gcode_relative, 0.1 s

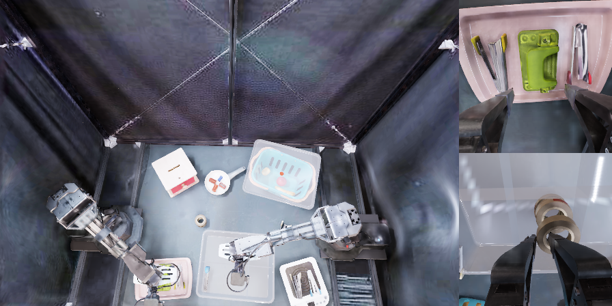R -89 -47 82, 0 -2 -100, 6 100 -2, 12. L -173 250 69, 1 0 -100, -7 100 0, 61. Camera -222 1 1250, 44 0 -90, 2 -100 1

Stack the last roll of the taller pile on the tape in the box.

T1 G91 G1 X0.4 Y0.4 Z-0.1 A0.0 B0.0 C0.0 S0.0
T2 G91 G1 X0.0 Y0.0 Z0.0 A0.0 B0.0 C0.0 S61.1
